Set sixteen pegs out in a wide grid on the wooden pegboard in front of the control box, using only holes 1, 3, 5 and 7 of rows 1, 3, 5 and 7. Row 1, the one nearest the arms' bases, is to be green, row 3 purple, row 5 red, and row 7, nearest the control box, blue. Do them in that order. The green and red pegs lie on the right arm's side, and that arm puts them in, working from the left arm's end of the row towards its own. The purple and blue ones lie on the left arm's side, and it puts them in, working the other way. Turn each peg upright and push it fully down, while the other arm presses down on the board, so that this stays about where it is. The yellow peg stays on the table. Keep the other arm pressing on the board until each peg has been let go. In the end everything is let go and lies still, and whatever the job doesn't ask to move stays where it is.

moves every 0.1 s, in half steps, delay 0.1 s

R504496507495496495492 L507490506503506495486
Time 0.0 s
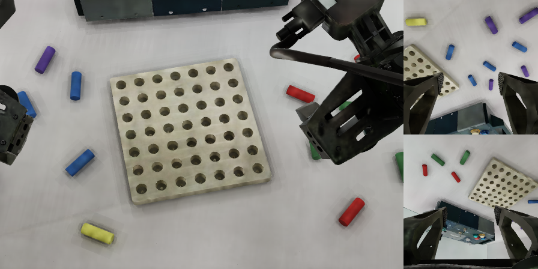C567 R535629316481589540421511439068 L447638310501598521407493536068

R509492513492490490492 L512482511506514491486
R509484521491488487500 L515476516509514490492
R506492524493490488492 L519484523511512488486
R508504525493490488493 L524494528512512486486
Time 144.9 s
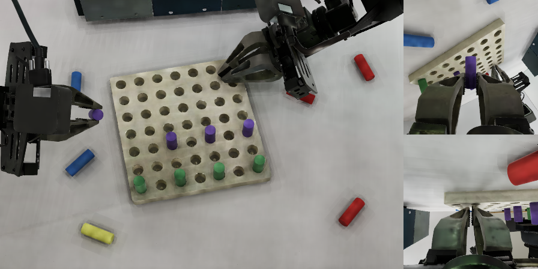C567 R509672347418554482520498402002 L470662327568567529504457590012

R500528490500498492500 L523502473477492484490
R501530488500498492500 L526502469472488481490
R500530490500496492500 L525500473477492484490
R501530488500496492500 L525502473477494486490
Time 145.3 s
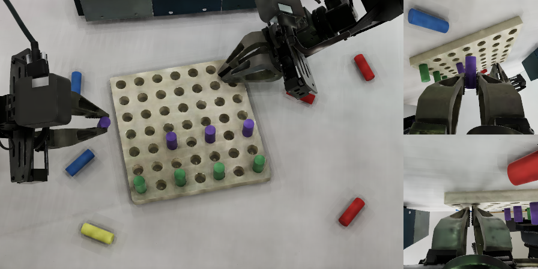C567 R509672347418554482520498402002 L473662324572564526493470595012

R500528490500498492500 L527502476475492486490
R500528490500498492500 L525502475475492486490
R501528488500496492500 L524506477477494486490
R501528488500496492500 L524508479477494486490
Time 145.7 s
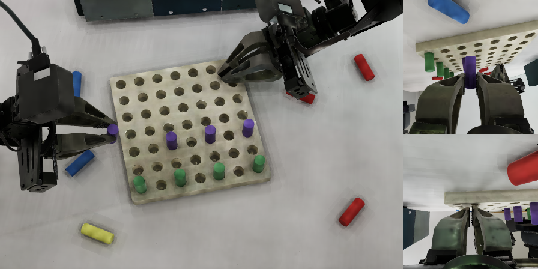C567 R509672347418554482520498402002 L475662321576562522484485598012

R500528490500498492500 L523508483478496488490
R500528490500498492500 L517502490486498490490
R501530488500496492500 L514504493489498493490
R500530490500496492500 L514506495487496493490
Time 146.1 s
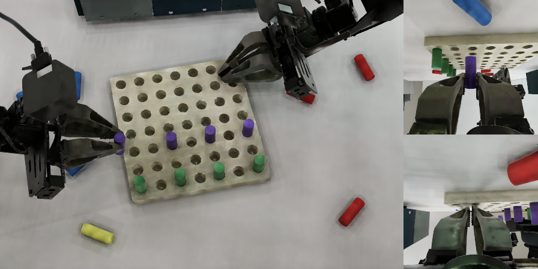C567 R509672347418554482520498402002 L477664319578560518479498598012

R500528490500498492500 L513504497489498493490
R503530488500498492500 L513504497493500494490
R500530490500496492500 L511506498495500495490
R501528488500496492500 L511508498
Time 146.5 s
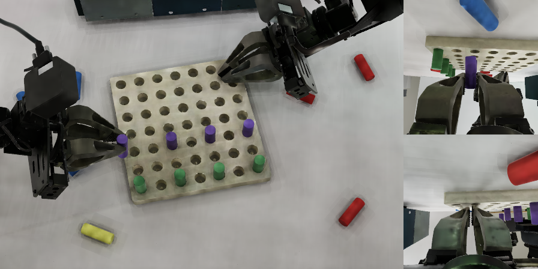C567 R509672347418554482520498402002 L478666319579559516477505597012

R500528490500498492500 L510504500
R502528490500498492500 L510504500
R501528488500496492500 L510504500
R500530490500496492500 L513506499
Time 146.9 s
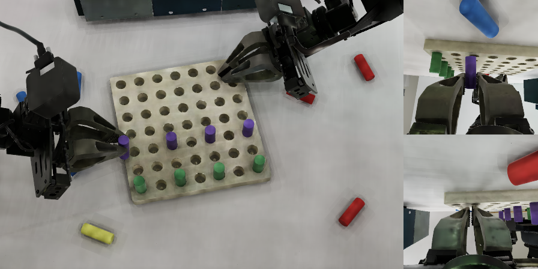C567 R509672347418554482520498402002 L478667319580558516476507597012

R500528490500498492500 L513506499
R501530488500498492500 L511504498
R501528488500496492500 L509506498
R501528488500496492500 L509508498
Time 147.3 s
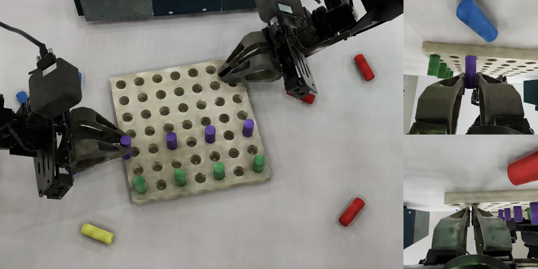C567 R509672347418554482520498402002 L479668319580558516476507597012

R500528490500498492500 L507508496
R500528490500498492500 L507506496
R501528488500496492500 L505506495
R500530490500496492500 L505506495
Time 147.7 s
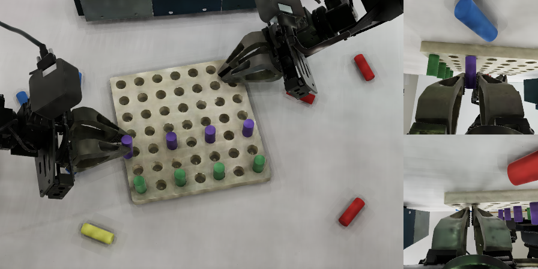C567 R509672347418554482520498402002 L479668320581557516476506597012

R500528490500498492500 L505506495
R501530488500498492500 L505506495
R500530490500496492500 L505506495
R501528488500496492500 L505506495
R500528490500498492500 L509504498
R500528490500498492500 L512504501
R502528490500498492500 L511504498
R501530488500496492500 L508504500
R501528488500496492500 L506506499
R500528490500498492500 L508506502
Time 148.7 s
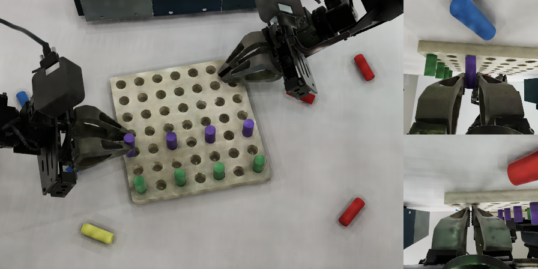C567 R509672347418554482520498402002 L480668320581557516476506597012

R500528490500498492500 L507506504
R500528490500498492500 L507506504
R501528488500496492500 L510506502
R501528488500496492500 L509506504
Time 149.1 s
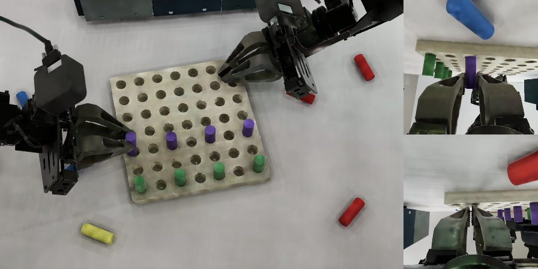C567 R509672347418554482520498402002 L480668321581557515477507597012

R500528490500498492500 L509506504
R500528490500498492500 L506506501
R500530490500496492500 L506502501
R501528488500496492500 L504506499
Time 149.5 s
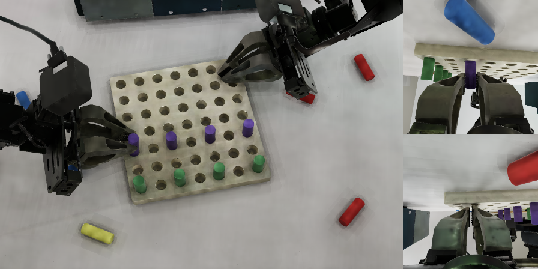C567 R509672347418554482520498402002 L481670321580558515477507597012

R500528490500498492500 L504508499
R500528490500498492500 L504504499
R500530490500496492500 L504504499
R501528488500496492500 L503506497
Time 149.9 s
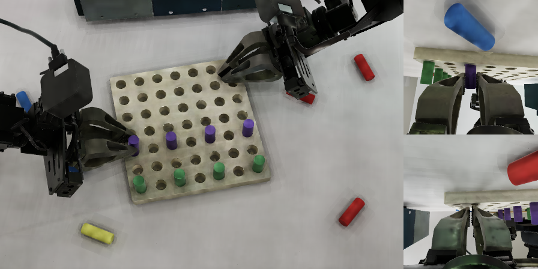C567 R509672347418554482520498402002 L481671321580558515476507597012

R501530488500498492500 L501508496
R500528490500498492500 L501506496
R502528490500498492500 L503506497
R501528488500496492500 L503504497
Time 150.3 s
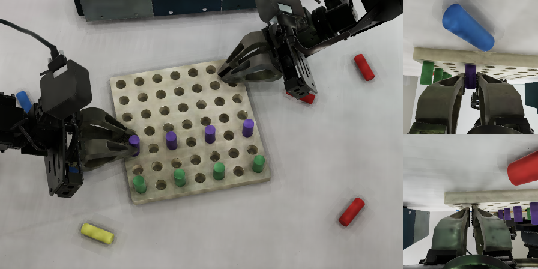C567 R509672347418554482520498402002 L481671321581557516477506597012

R502528490500498492500 L503504497
R500528490500498492500 L501506496
R501528488500496492500 L501506496
R501528488500496492500 L503504497
R500528490500498492500 L503504497
R501530488500498492500 L501506496
R501528488500496492500 L501506496
R501528488500496492500 L501506496500500502520
R502528490500498492500 L503504497500500502520
R500528490500498492500 L503504497500500500515
R501528488500496492500 L505498495
R502528490500498492500 L505496495
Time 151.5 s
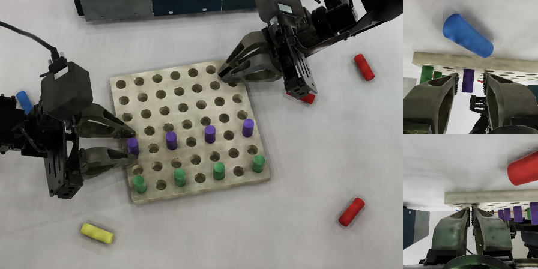C567 R509672347418554482520498402002 L480672321580558516476506597030

R500528490500498492500 L505496497
R501528488500496492500 L503498497
R501528488500496492500 L501486496
R502528490500498492500 L499474496
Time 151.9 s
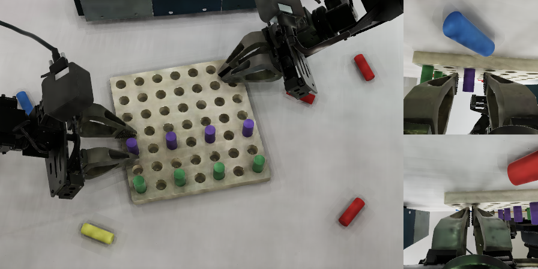C567 R509672347418554482520498402002 L481672321580558516476506597030

R500528490500498492500 L496464499502502500500
R501528488500496492500 L496462499
R501528488500496492500 L494462499504500501500
R500528490500498492500 L492464500
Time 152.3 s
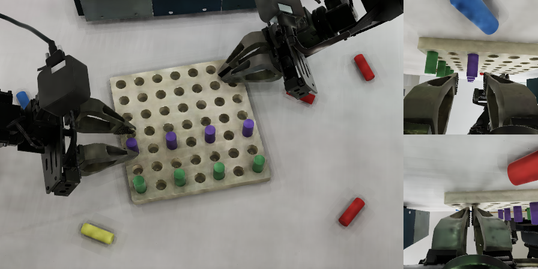C567 R509672347418554482520498402002 L481667320581557515478506597030

R500528490500498492500 L492472500
R501528488500496492500 L499484494504498499500
R501528488500496492500 L506494483
R500528490500498492500 L512496478506498499500
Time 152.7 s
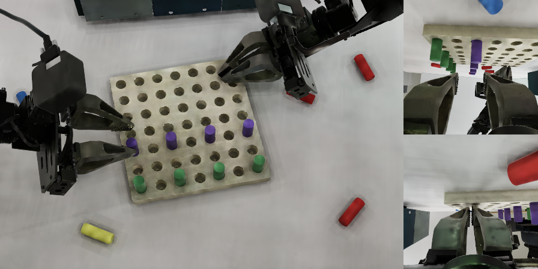C567 R509672347418554482520498402002 L481663319581557516478504597030

R500528490500498492500 L516496475506500499500
R498518493501498494500 L512508484506500499475
R496508499503498497500 L508518494504498499475
R493498504 L503528495502498499487
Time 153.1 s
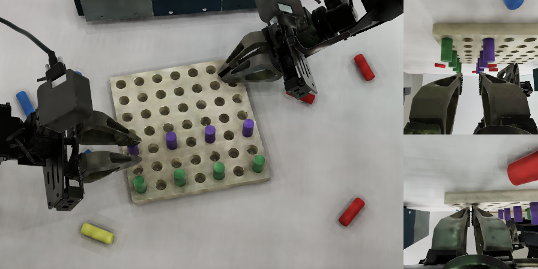C567 R509672347418554482520498402002 L483663315581556518478500598011

R490492508504498499500 L503530495
R498484508504502493500 L505528495
R502474509503502486500 L509526498
R508466510504504484500 L508522502502498500500
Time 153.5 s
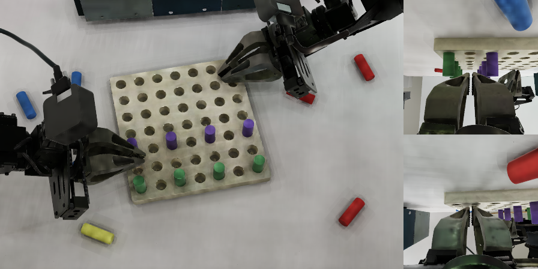C567 R509672347419556482520497402002 L484668314581555519477500597002

R508458510503508478500 L507518504
R507452512503510470500 L507516506
R502458511504506476500 L505512505
R500458508504506474507 L504510507
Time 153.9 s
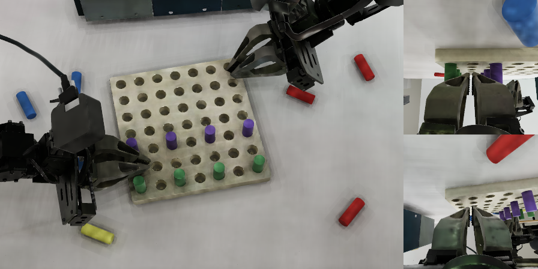C567 R512669347428567484514492401002 L485671314581556520477499597002

R507458506503508470507 L501512506
R504460507506506475505 L501510504
R506460508506506475507 L498510500498500501500
R513462505503510470507 L498510500
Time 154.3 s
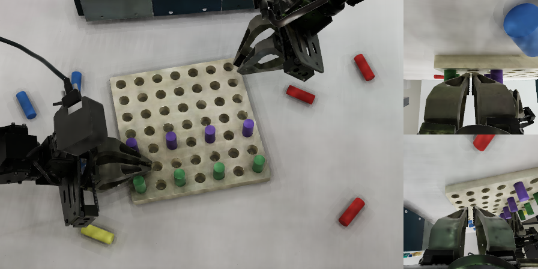C567 R514666347439578486507488401007 L486673314581556520477499597002

R507464506504506476500 L497510497
R511464507506506475507 L495514495497502503500
R517466506505508470506 L493518494495502505500
R510464511508506477500 L493518494495500505500
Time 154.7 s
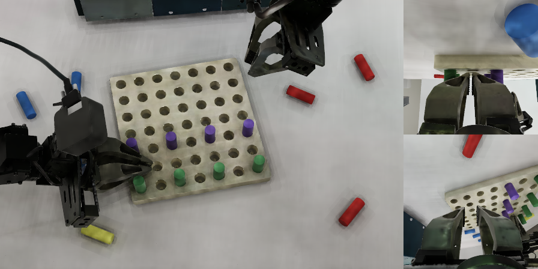C567 R518664346453587486499484401017 L486673314581555520477499597002

R510468509506506475507 L493518494495500505500
R517470508505508470507 L493518494497500505500
R509468513508504477500 L493518494497500505500
R511472513508504477506 L493518494495500505500
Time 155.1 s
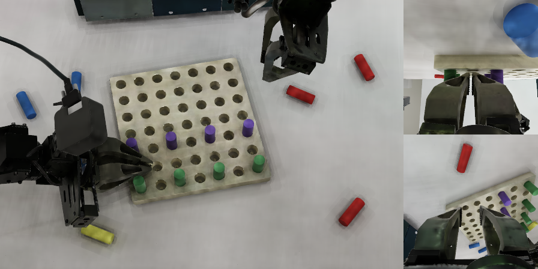C567 R523663344469594486490482402025 L486673314581555519477499597002

R515474514507508471506 L493516496495500505500
R509474515508506477500 L493518494495500505500
R506478516507504479500 L493516494495498505500
R509482515508506477500 L493516494495498505500
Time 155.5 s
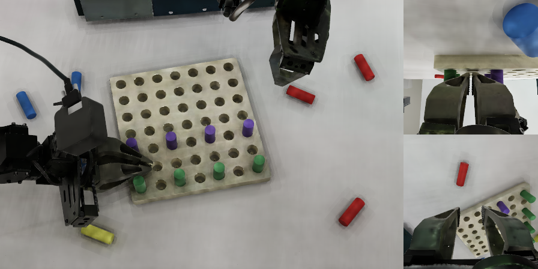C567 R527663344485598485483483403030 L486673314581555519478499597002

R509486515508506477500 L493516494495500505500
R505492512505506479500 L493516494495500505500
R503498511503504478500 L493516496497500505500
R502500511503504478500 L495516495497500505500
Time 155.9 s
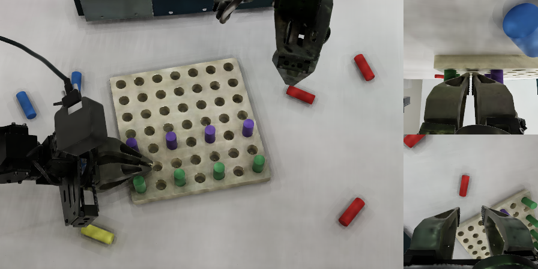C567 R531663343499599485475486404030 L486673314581555519478499597002

R499500512504504483500 L493516496495498505500
R497500512506502485500 L493516494495500505500
R495500511505502487500 L493516496495498505500
R493500513505502487500 L495516495497500505500
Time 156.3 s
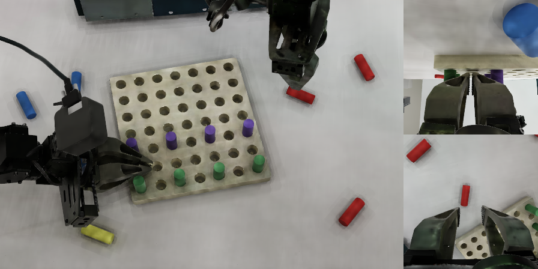C567 R533665343510598484471488405030 L486673314581555519478499597002

R493498513505502489500 L495516495497500505500
R493498513505502489500 L493516494495500505500
R493496513504502491500 L493516494495500505500
R491498512504502493500 L495516495495500505500
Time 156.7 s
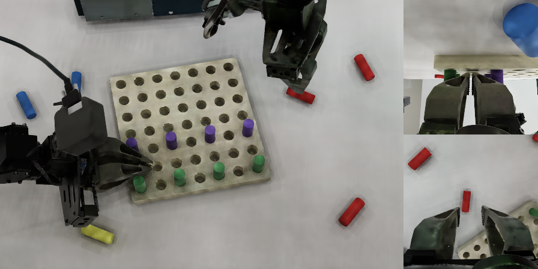C567 R535667343518597482467489406030 L486673314581555519478499597002

R488498514506502491500 L493516496497498505500
R489500512504502491500 L493516494495498505500
R489500512504500491500 L493516496495500505500
R488500514504500491500 L493516496495500505500
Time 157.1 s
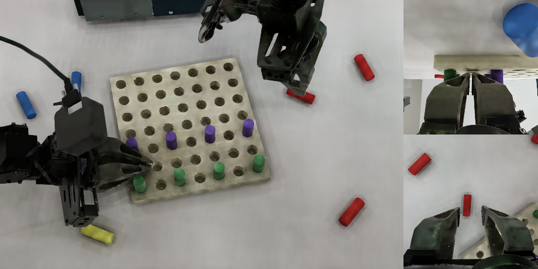C567 R536669342524595481464490407030 L486673314581555519478499597002

R490498514506502491500 L495516495497500505500
R488496514506500493500 L493516494497500505500
R486496513505500495500 L493516494495500505500
R485494513505500495500 L495516495497500505500
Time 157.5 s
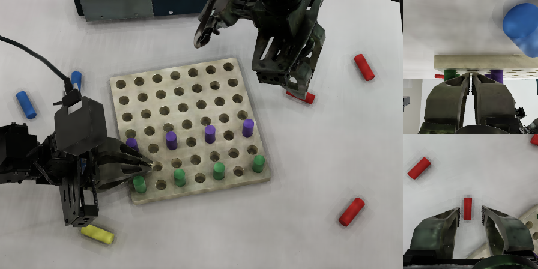C567 R536670342530593479462492408030 L486673314581555519478499597002

R485492513507500498500 L493516494497500505500
R484490515508498500500 L495516495497500505500
R484490515508498502500 L495516495497500505500
R484490515507498504500 L493516496497500505500
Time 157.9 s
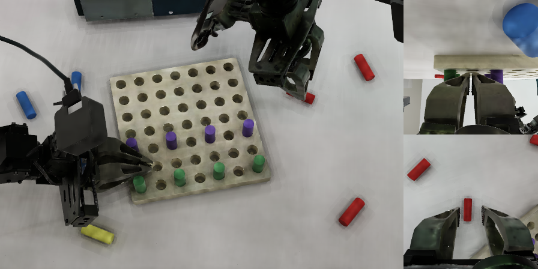C567 R536671342532592479461493408030 L486673314581555519478499597002

R485490513505498503500 L493516496495498505500
R487490511505498503500 L495516495497500505500
R494492509 L495516495497500505500
R495494505 L493516496495498505500
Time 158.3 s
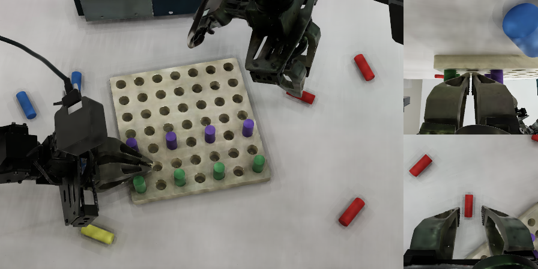C567 R535670343532593481461494408030 L486673314581555519478499597002

R497494503 L493516496495498505500
R497494503 L495516495497500505500
R499494504 L495516495497500505500
R500494502 L493516496495498505500
R500494502 L493516496495498505500
L495516495497500505500
L495516495497500505500
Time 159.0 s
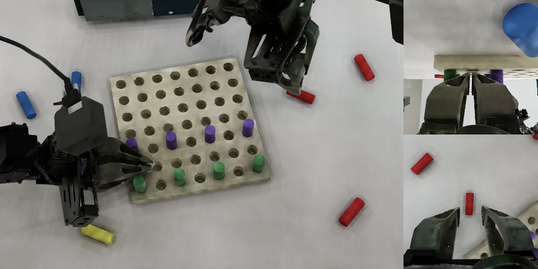C567 R535670344531593482462495408030 L486673314581555519478499597002

L493516496495498505500
L493516496497500505500
L495516495497500505500
R502506499499502494500 L495516495497500505500
R504512499499504487500 L493516496495498505500
R502518499497506481500 L493516496495498505500
R504530493493506478500 L495516495497500505500
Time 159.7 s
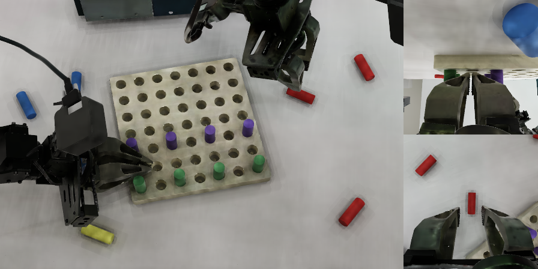C567 R535669345534592482460497408030 L486673314581555519478499597002

R504534493494506482500 L495516495497500505500
R504532493495504486500 L495516495495500505500
R503534495496502491500 L493516496497500505500
R501536494497500495500 L495516495497500505500
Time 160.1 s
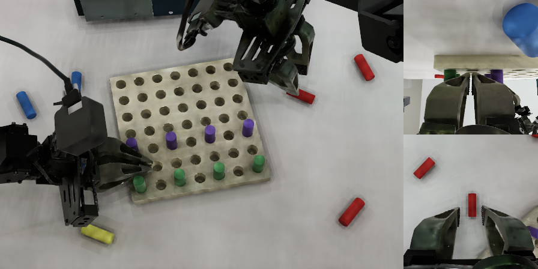C567 R535672345542589480457500410030 L486673314581555519478499597002

R502536492 L493516494495500505500
R502536490 L493516496497500505500
R504530491497500497470 L495516495497500505500
R505524489495500497470 L493516494495500505500
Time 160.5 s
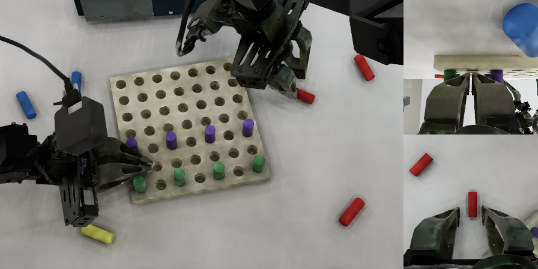C567 R535675345542589480457500410023 L486673314581555519478499597002

R505520489495500497484 L495516495495500505500
R504518491497500497491 L495516495497500505500
R504518491497500497491 L493516494497500505500
R504518491497500497491 L493516496495498505500
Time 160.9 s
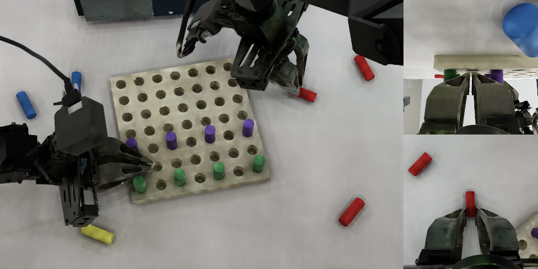C567 R535675345542588480457500410011 L486673314581555519478499597002

R502496492497498503491 L495516495495498505500
R500476492497496512491 L495516495497500505500
R486458490498492526491 L493516496497500505500
R477444492501490537491 L493516496495498505500
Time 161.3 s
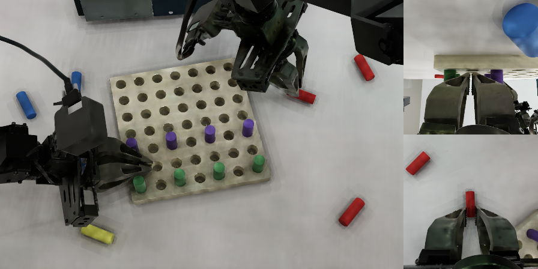C567 R534674344539590480460497409011 L486673314581555519478499597001

R463448491504490542491 L495516495497500505500
R455454489504490544491 L495516495497500505500
R447466483502488544491 L493516496495498505500
R445470482502488544491 L493516496495498505500
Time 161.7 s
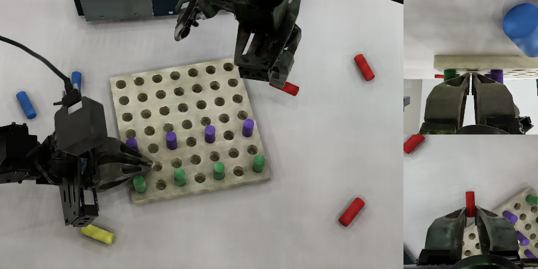C567 R526666342517597484469490406011 L486673314581555519478499597001

R442476484504490544491 L495516495497500505500
R443478482504490544491 L495516495497500505500
R438482483504490544491 L493516496495498505500
R438486483502490544491 L493516496497500505500
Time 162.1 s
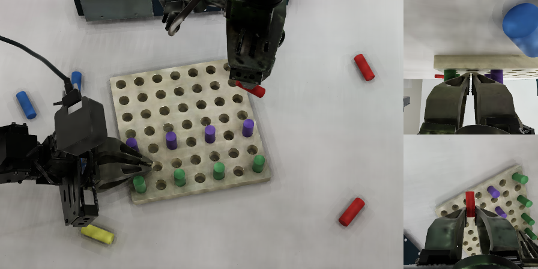C567 R515661339492599487481485403010 L486673314581555519478499597001

R436488482501490546491 L495516495497500505500
R438490483501492546491 L495516495497500505500
R438492483502492544491 L493516496495498505500
R438492485500492543491 L493516496495498505500
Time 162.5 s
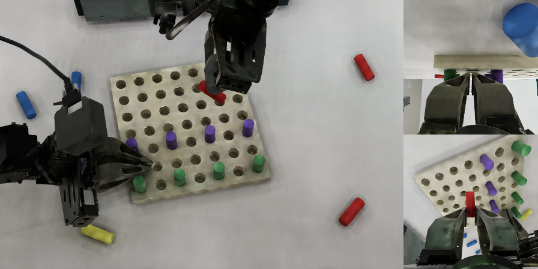C567 R503660336467593486495484401010 L486673314581555519478499597001

R436496484500492543491 L495516495497500505500
R436502482499492545491 L495516495497500505500
R439514481498492543491 L493516496495498505500
R439522479496492542491 L493516496495498505500
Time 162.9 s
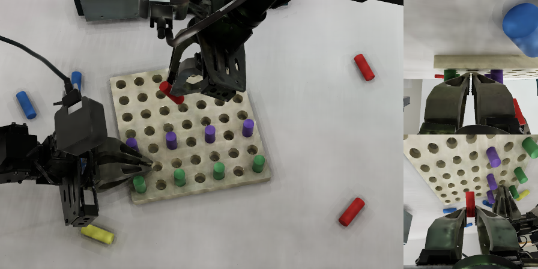C567 R491657334444582486508488401010 L486673314581555519478499597001

R445528482494492540491 L495516495497500505500
R452532484493494535491 L495516495497500505500
R468526486494498523491 L493516496495498505500
R477526492493498519491 L493516496495498505500
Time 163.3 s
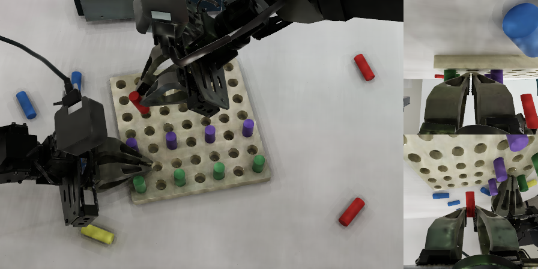C567 R482660331428567482517491402010 L486673314581555519478499597001

R481528495495496519491 L493516496497500505500
R489524495495498513491 L495516495497500505500
R493522502496502509491 L495516495497500505500
R495522505496502507491 L493516496497500505500
